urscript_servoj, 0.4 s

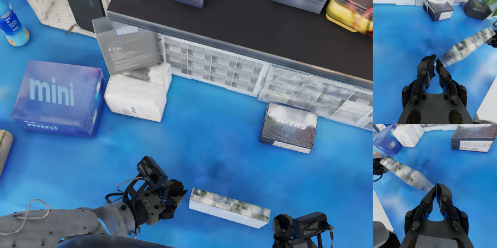R joints -31 -10 -19 -117 -12 5 -22, 338 -195 76, 68 59 -44, 49 -81 -32, 0. L joints 54 -41 -7 -112 24 21 6, 350 30 75, 62 -65 -44, -57 -76 31, 0. Camera 183 -21 1004, 34 8 -94, 24 -97 0
servoj([-0.5466, -0.1830, -0.3280, -2.0408, -0.2064, 0.0919, -0.3772]) # right
rq_move(255) # right
servoj([0.9360, -0.7151, -0.1303, -1.9490, 0.4120, 0.3662, 0.0994]) # left
rq_move(255) # left

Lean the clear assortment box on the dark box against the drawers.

servoj([-0.7527, -0.2906, -0.2789, -1.8967, -0.4130, 0.1979, -0.7197]) # right
servoj([1.0206, -0.7802, -0.0751, -1.7985, 0.6457, 0.3758, 0.4019]) # left
